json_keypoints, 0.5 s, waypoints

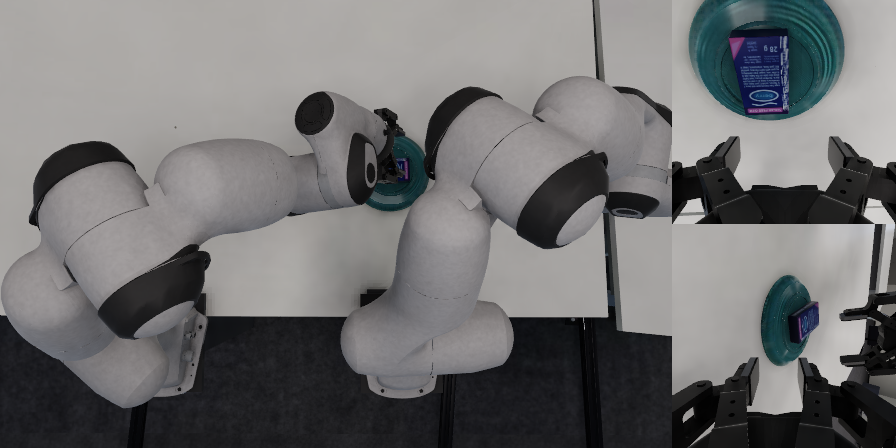R 288 -431 113, 17 82 -54, 11 53 84, 32. L 343 -240 115, 3 -49 -87, 100 0 3, 71. Camera 77 -117 1206, 11 0 -99, 0 -100 0
{"right": {"points": [267.1, -529.5, 177.8, 284.8, -444.8, 90.6, 290.5, -416.9, 134.5]}, "left": {"points": [339.6, -181.3, 220.2, 388.4, -239.8, 117.0, 297.6, -239.8, 114.0]}}

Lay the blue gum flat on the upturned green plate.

{"right": {"points": [267.1, -529.5, 177.7, 284.8, -444.8, 90.5, 290.5, -416.9, 134.5]}, "left": {"points": [329.5, -166.3, 248.2, 374.7, -222.8, 142.2, 283.8, -222.8, 142.5]}}
